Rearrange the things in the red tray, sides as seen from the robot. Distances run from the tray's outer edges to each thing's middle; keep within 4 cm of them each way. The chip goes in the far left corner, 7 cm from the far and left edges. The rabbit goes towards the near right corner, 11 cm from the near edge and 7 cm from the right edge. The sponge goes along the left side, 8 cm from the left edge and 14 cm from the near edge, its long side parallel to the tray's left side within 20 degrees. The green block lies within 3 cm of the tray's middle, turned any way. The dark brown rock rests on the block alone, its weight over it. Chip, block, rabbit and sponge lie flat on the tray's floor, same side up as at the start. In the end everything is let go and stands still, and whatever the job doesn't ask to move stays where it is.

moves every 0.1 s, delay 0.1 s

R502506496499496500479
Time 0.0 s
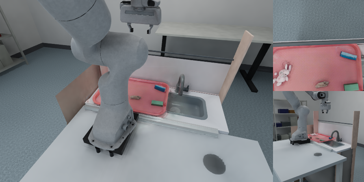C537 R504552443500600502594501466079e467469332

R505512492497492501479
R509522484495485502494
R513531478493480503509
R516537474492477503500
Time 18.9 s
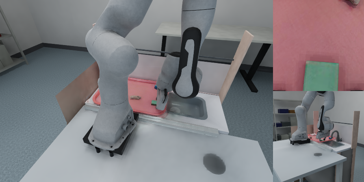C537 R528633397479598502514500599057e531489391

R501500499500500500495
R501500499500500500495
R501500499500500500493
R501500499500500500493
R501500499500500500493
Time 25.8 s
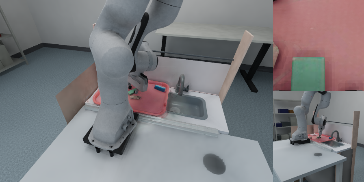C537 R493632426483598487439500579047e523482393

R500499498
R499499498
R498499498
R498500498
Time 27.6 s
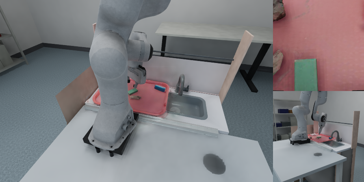C537 R491623429485597482442507581068e514474386

R474491513503500498500
R476494516505500499500e493499506
R479496517506501500500e497501508
R480497518506501500500
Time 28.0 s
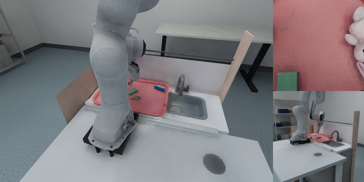C537 R483620432488598483442507581075e508472387

R482497517506500500500
R485498515506499500500
R489498515505499500500
R493499514505499500500
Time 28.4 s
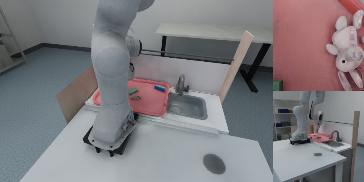C537 R477619435488598487443504582075e506472389

R495499514505499500500
R496499515505499500500
R495499515505500500500
R497498514504500500500
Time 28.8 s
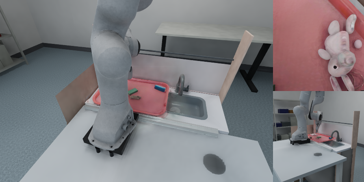C537 R474619436488599488443503582075e505472391

R499499513504499500500e507504502
R501499511503499500500e508504501
R502499511503499500500
R502499510
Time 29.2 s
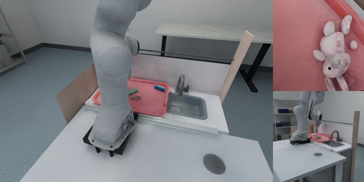C537 R473619437489599490443502582075e505472391

R502499510
R502500508
R501501505
R500501502
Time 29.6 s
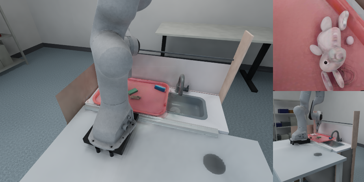C537 R474618439490599492442501581075e505472391

R498501501
R496501500
R496501500
R496501500
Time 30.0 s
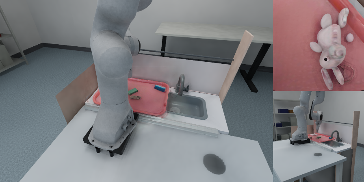C537 R474618439490599492442501582075e505472391

R498501500
hold
hold
hold
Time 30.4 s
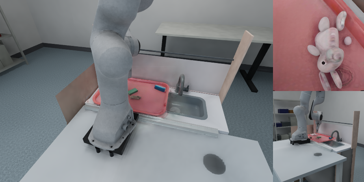C537 R473619439489599492442500582075e506473392

hold
hold
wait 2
R492506498498502502500
R484512497497505505500
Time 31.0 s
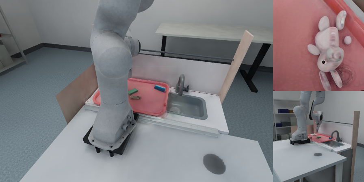C537 R473619439488599492443500582075e507473392

R476517496495507507500
R471519497495507509500
R471519499495506508500
R475516501496506507500
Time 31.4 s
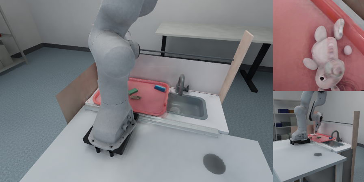C537 R469623437482598489447500585075e511477397

R481512502497505505500
R487511503498503503500
R492510504
R494510504
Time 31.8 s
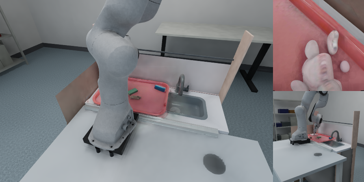C537 R464627436476596486451500587075e515482402

R494509504
R494508504e499509514
R494508504e499508513
R495507505
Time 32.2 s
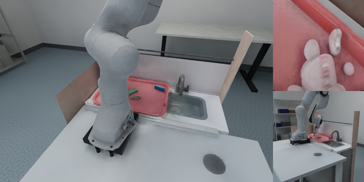C537 R463629436475596486451500587075e516485405

R495506505
R495504506
R495501506
R496500506
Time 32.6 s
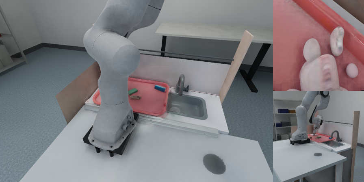C537 R463631436475596486451500587075e516486407

R497499506
R497499506
R497499505
R498500503
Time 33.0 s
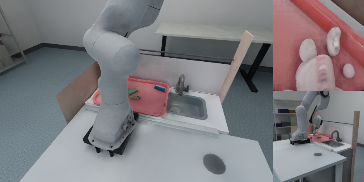C537 R462631436475596486451500587075e516487408

hold
hold
hold
R502499500
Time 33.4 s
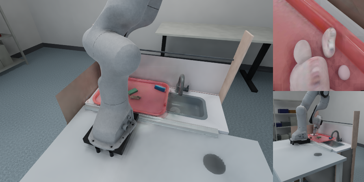C537 R462631437476596486451500587075e515487409

hold
hold
hold
hold
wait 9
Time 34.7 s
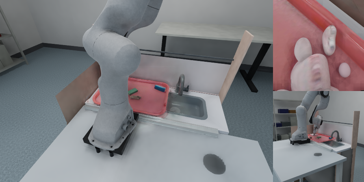C537 R462631437475596487452500588075e515487408

hold
R500499499500500500495
R500499499500500500495
R500499499500500500495
R500499499500500500495
R500500498500500499495
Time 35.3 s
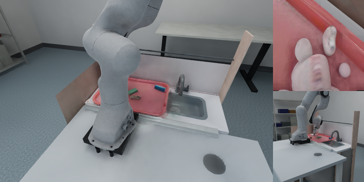C537 R462631437475596487452500588064e515487408

R500500498500500499495
R500500498500500499495
R500500498500500499495
R500500498500500500495
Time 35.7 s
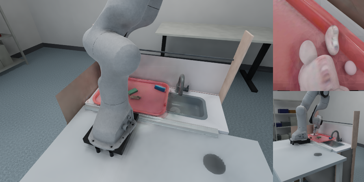C537 R462631437475596487452500588051e515487408

R500500499500500500495
R500500499500500500495
R500500500500500500495
R500500500500500500495
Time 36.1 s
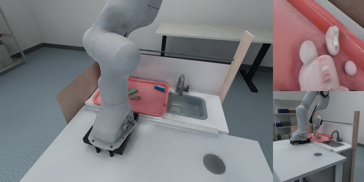C537 R462631437476596487452500588045e515486408

R500501500500500500495
R500501500500500500495
R500501500500500500495
R500500501500500500508
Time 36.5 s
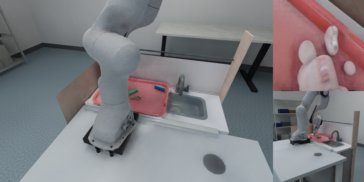C537 R462631437476596487452500588043e515486408

hold
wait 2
R500497501
R501493501
R504487502500501500500
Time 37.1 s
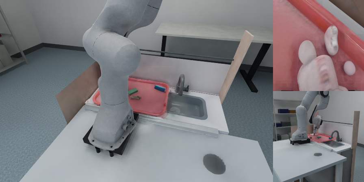C537 R462631437476596487452500588043e515486408

R508481501501503500500
R519481497502508501500
R528484492504513501500
R536488489506518501500
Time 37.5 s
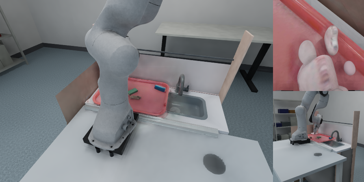C537 R464627439475596490456497590043e515483403

R540491487507522502500
R544492486507524501500e495488482
R546492486507524500500
R534494489504518500500
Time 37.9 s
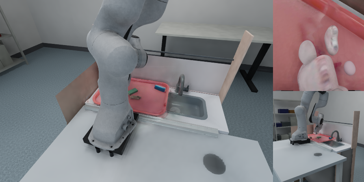C537 R477624436472596504476489596043e515479397

R533494490503517499500
R533494491502518498500
R530494491502516498500
R534494489502517498500
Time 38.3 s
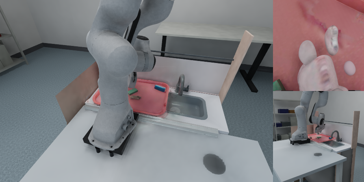C537 R488623434475596514493484599043e514477393

R537494488502519498500
R534495488501518498500
R537496485500519498500
R539497482500520499500
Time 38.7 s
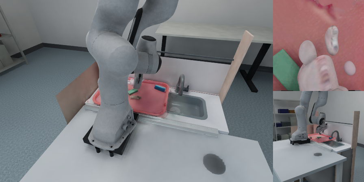C537 R499621432480596521509481598043e514476390

R536498482500519500500
R537501477499520500500e509500486
R537503474498521501500e511502487
R531504476498518502500
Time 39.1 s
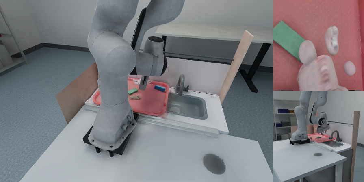C537 R511620427485596525526480594043e515475385

R528508473497518503500
R530512470496519503500
R527514471496517503500
R521518465494517506500
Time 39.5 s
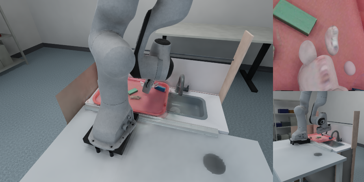C537 R520620419489596525543482589043e517475381

R515521462493517508500
R511523463492516509500
R503522467494513510500
R495521474495510511500e532519465
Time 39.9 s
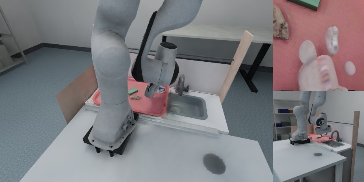C537 R525622409490597521557488581043e520475374

R491519480497508511500e530519460
R491517485498507510500e526519456
R492515489499506509500e522518459
R493514492499505508500
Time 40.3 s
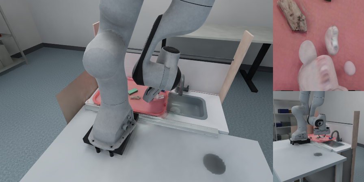C537 R523625401484597518563496577043e524477364

R495515497500503506500
R496517500500501505500
R497518502500500504500
R499518504500500504500
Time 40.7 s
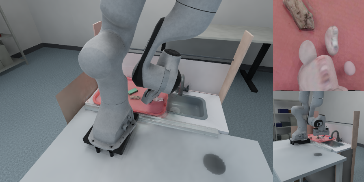C537 R522626399482597518566499575043e526478359

R500518505501500503500e528523508
R500517504501500503500
R500516503501501503500
R501515502501501503533e523520491
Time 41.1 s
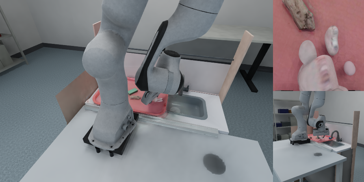C537 R521627400482597517565499576043e528480362

R500514502501501503533e521519489
R501513502500502503520
R501513501500502503500
R500512502
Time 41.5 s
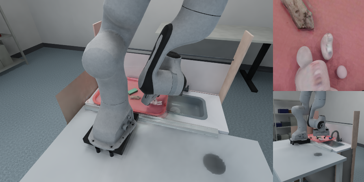C537 R522628400481597518566499575076e530482362

R498510502
R496506501
R497503500
hold
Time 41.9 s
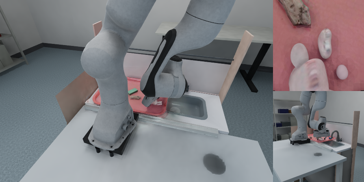C537 R522631400479596519566500575075e534485360

R500498499
R501497499
R501497499
R501497499
R501497499
R501497499
R501497499
R501497499
R501497499
R500497499
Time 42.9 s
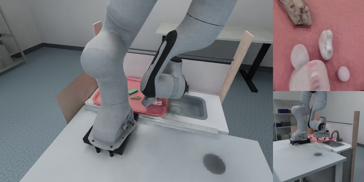C537 R521632400478596519566500575075e535486360

R499498499
R497498500
R496499500
R497500500
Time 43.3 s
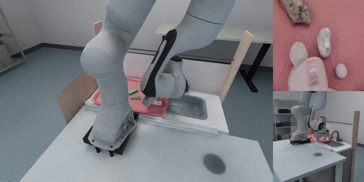C537 R522631400479596519566500575075e534485360

hold
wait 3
R500497501
R500493501
R501486502498501498500
